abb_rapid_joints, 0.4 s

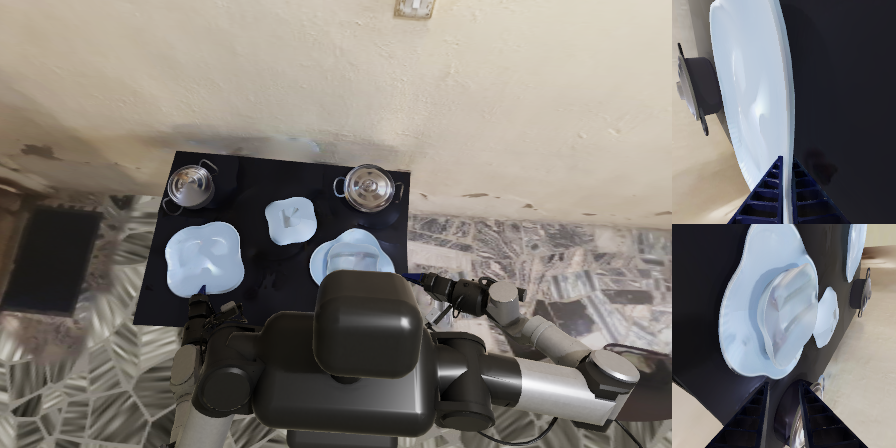R joints 16 -87 24 -123 -149 24 67, 240 -182 127, 26 79 -56, 18 53 83, 26. L joints 50 25 8 -112 -44 -1 102, 193 455 26, 81 18 -55, -54 -12 -83, 8. Camera 35 13 1234, 31 2 -95, 5 -100 -1
T_ROB_R: MoveAbsJ [15.8,-86.7,24.2,-122.5,-149.4,24.4,67.1], vmax, fine, tool0;
T_ROB_R: g_MoveTo 25.8;
T_ROB_L: MoveAbsJ [50.3,25.2,7.8,-111.7,-44.3,-1.2,102.4], vmax, fine, tool0;
T_ROB_L: g_MoveTo 7.9;

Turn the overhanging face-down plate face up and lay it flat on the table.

T_ROB_R: g_MoveTo 26.3;
T_ROB_L: MoveAbsJ [49.9,25.4,7.7,-111.3,-44.2,-1.4,102.3], vmax, fine, tool0;
T_ROB_L: g_MoveTo 0.0;
